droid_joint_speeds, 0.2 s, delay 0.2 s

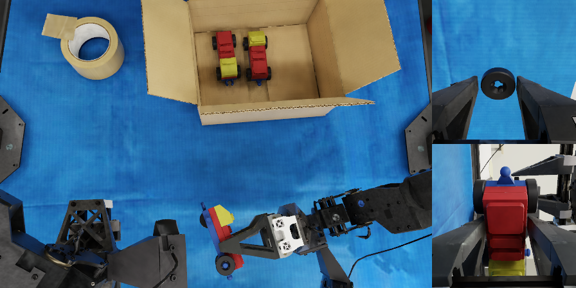R joints 24 18 47 8 -64 -93, -172 -21 136, -29 96 -2, 0 2 100, 31. L joints -30 4 11 0 76 -35, -187 154 158, 1 0 -100, -100 -8 -1, 27. Camera -135 11 681, 21 -2 -98, 1 -100 2

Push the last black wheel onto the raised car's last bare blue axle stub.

[0.00, 0.00, 0.00, 0.00, 0.00, 0.00, 0.64, 0.31, 0.56, -1.07, 0.03, 0.50, 0.28, 0.72]
